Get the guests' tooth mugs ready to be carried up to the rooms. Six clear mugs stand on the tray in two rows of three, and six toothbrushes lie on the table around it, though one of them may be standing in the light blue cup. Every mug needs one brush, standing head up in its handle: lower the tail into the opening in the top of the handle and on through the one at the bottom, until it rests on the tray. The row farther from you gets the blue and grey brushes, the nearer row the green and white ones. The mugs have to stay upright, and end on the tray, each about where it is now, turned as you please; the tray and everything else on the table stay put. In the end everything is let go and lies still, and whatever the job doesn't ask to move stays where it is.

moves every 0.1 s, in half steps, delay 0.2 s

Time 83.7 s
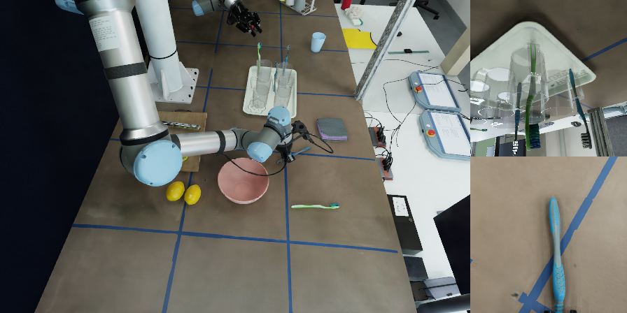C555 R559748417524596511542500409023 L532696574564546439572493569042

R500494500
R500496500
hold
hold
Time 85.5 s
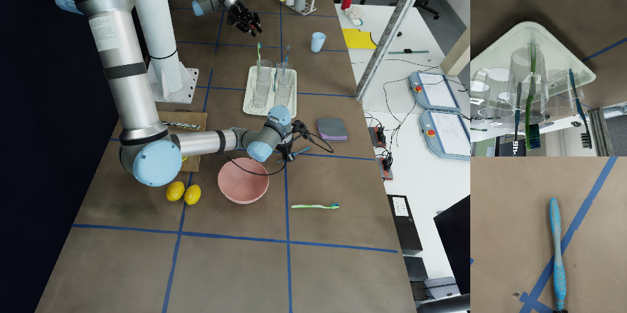C555 R559747417524596511542500409014 L532697574564547439572493569042

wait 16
R498502498
R498504498
R498504498
R498504498
R498504498
R498504496500500500486
R498504498500500500486
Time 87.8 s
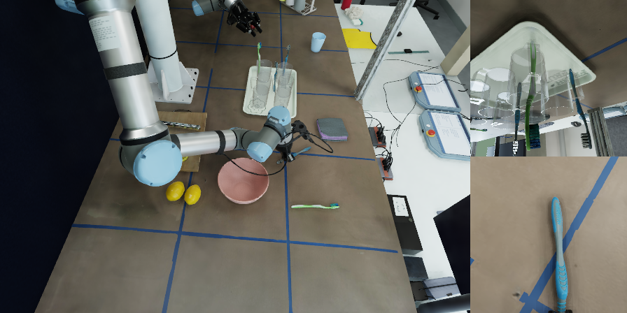C555 R559747417524596512542500409014 L532697574564547439572493569042

R498502498500500500486
hold
R498502498500500500494
R498502498500500500494
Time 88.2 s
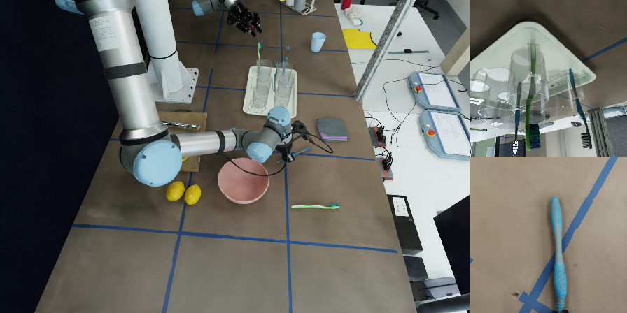C555 R559747417524596512542500409007 L532697574564547439572493569042

R498502498500500500494
hold
hold
hold
hold
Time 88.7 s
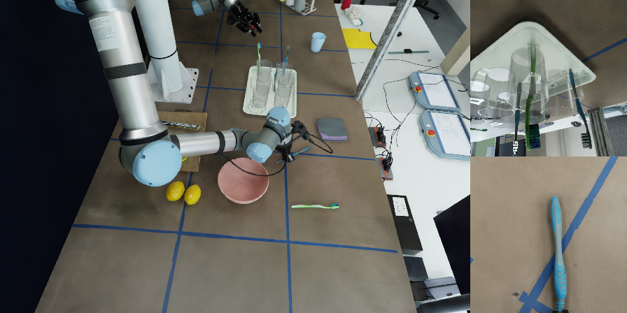C555 R559747417525596512543500409007 L532697574564547439572493569042

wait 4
R498480498
R498458498
R498430502498498500494
R503402508498496498494
R503388518496488494494
R504380526493480491494
R503376538489470487494
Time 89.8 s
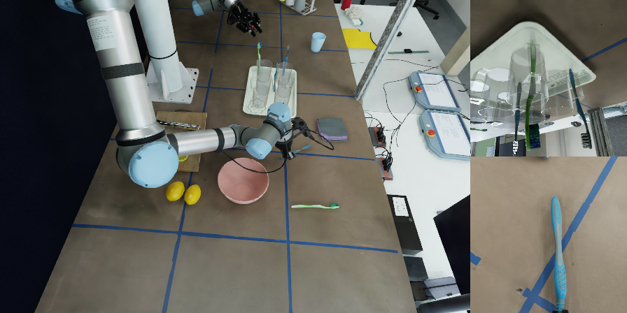C555 R558740417524596511543499410007 L532697574564547439572493569042

R504374548487462483494
R503374558484454479494
R503374564482450477494
R504374568482446475494
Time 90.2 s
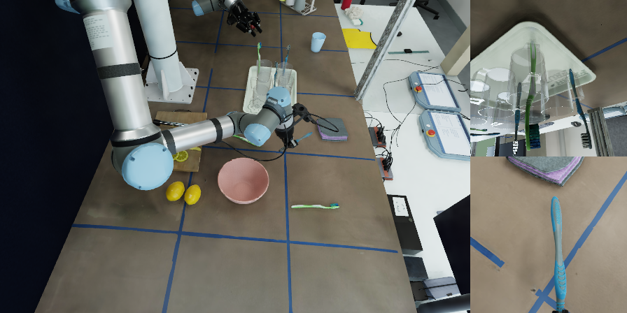C555 R558726422528595510554493416007 L532697574564547439572493569042

R502374570480444474494
R502374572480442474494
R500374574480442474494
R500374574480442474494
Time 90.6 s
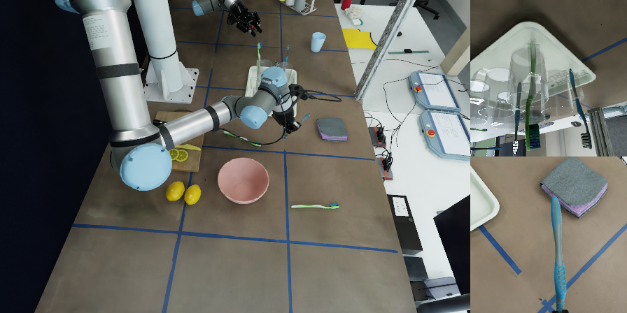C555 R559711430536593510570480431007 L532697574564547439572493569042

R502374576480442474494
R502374576480442474494
R502374576480442474494
R502372576480442474494
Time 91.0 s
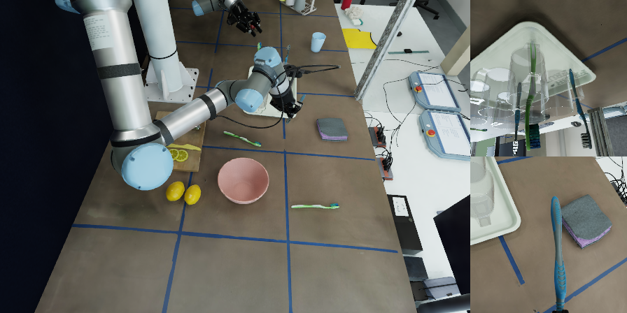C555 R559696439543590512581467452007 L532697574564547439572493569042

R500372576480442474494
R501402558484456479494
R501430540489470485494
R502456522495484490494
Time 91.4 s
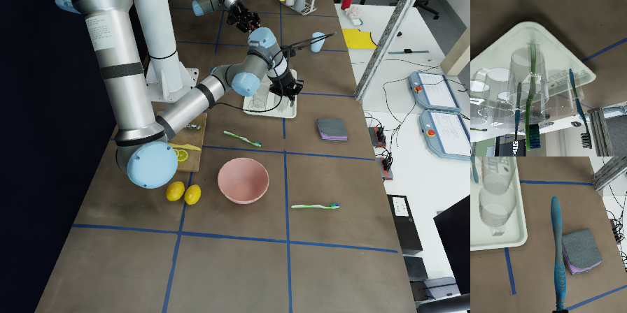C555 R559682447549586515586455476007 L532697574564547439572493569042

R501474512498492496494
R502484506
R502488504
R502492502
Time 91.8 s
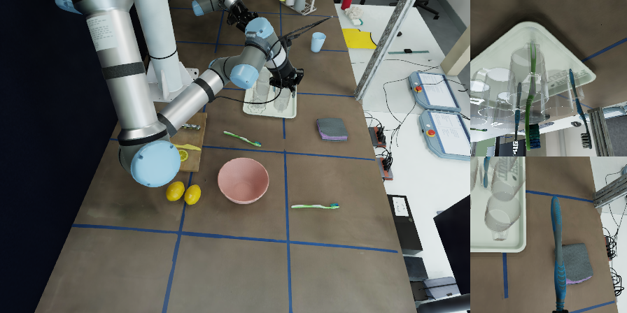C555 R559678450551585517586452482007 L532697574564547439572493569042

R500496502
hold
hold
hold
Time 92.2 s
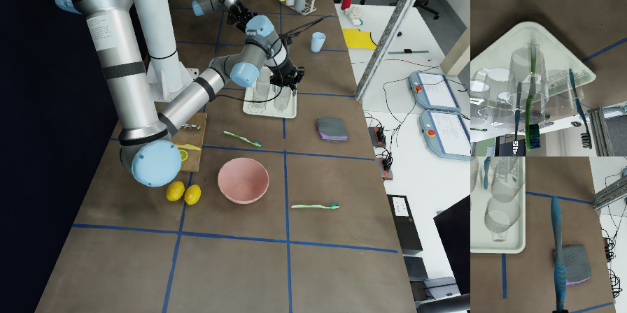C555 R559677450551585517586452483007 L532697574564547439572493569042

hold
R500502500500498498494
R502504504498494496494
R507506507493488493494
R511510513489480489494
R516514521483470483494
R520518526478462478494
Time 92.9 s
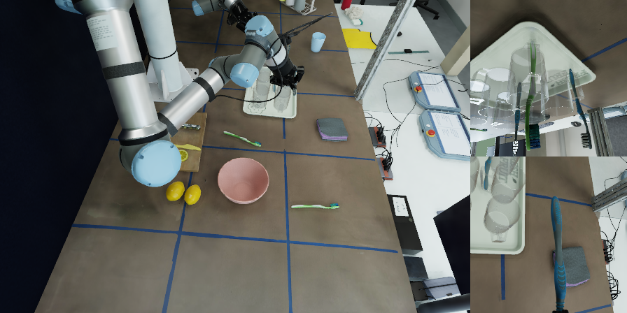C555 R559677451552584518585450486007 L532697574564547439572493569042

R523518534474454472494
R526520542469448468494
R526520548465442463494
R526520554461438459494
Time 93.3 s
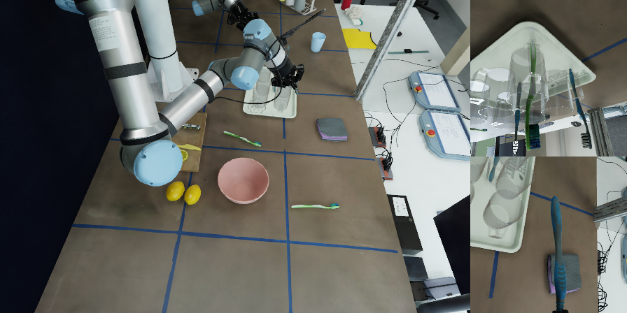C555 R562679454557580519581441505007 L532697574564547439572493569042

R525520558456436455494
R523520562452434454494
R519518565450434450494
R516516567448434448494
